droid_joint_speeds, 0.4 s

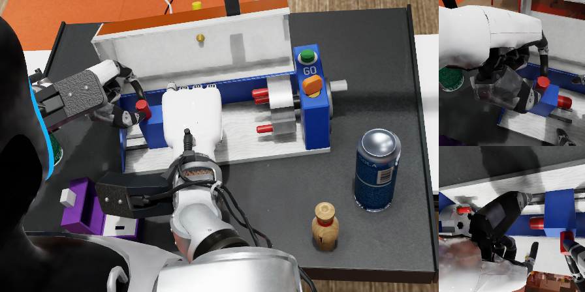R joints -25 0 36 22 -72 28 -8, 389 29 64, 53 28 -80, 81 13 58, 73, tips 11 60 186, 0 150 184, -11 83 117, -28 85 117, -46 87 119. L joints -47 50 -50 1 -15 34 -1, 391 77 93, 14 -57 -81, -99 -13 -8, 17, tips 6 -86 182, -4 -121 179, -16 -83 118, -33 -83 117, -51 -87 118. Camera -117 -199 740, 55 19 -81, 11 -98 -16

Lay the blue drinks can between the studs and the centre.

[0.55, -0.55, -0.27, -1.19, 0.26, -0.10, 0.34, 0.16, 0.000, 0.000, 0.000, 0.000, 0.000, 0.000, 0.000, 0.000, 0.000, 0.000, 0.000, 0.000, 0.000, 0.000, 0.000, 0.00, 0.00, 0.00, 0.00, 0.00, 0.00, 0.00, 1.00, 0.000, 0.000, 0.000, 0.000, 0.000, 0.000, 0.000, 0.000, 0.000, 0.000, 0.000, 0.000, 0.000, 0.000, 0.000]
